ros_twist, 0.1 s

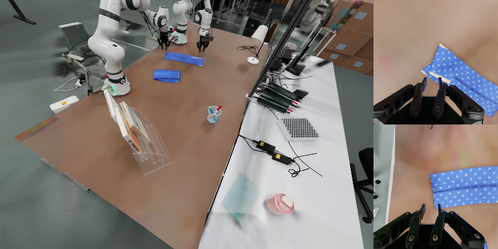R 14 126 88, 0 -1 -100, 98 21 0, 40. L 362 302 104, 0 -1 -100, -64 -77 1, 35. Camera 857 -1154 869, -20 55 -81, 89 45 9

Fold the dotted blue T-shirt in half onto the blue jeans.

right_twist: {linear: {x: 0.006, y: -0.002, z: -0.017}, angular: {x: -0.01, y: 0.01, z: 0.08}}
right_gripper: {position: 0.040}
left_twist: {linear: {x: 0.044, y: 0.015, z: -0.011}, angular: {x: -0.01, y: 0.01, z: -0.71}}
left_gripper: {position: 0.035}
